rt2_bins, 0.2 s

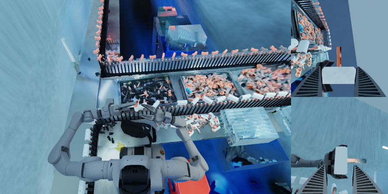R 416 -29 366, 14 91 40, 96 -22 17, 69. L 433 17 396, 19 -98 6, -14 4 99, 88. Camera -120 -38 1347, 55 -2 -83, -1 -100 1

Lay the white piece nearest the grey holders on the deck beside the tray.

0 124 116 121 128 127 120 102 142 148 128 138 113 134 78
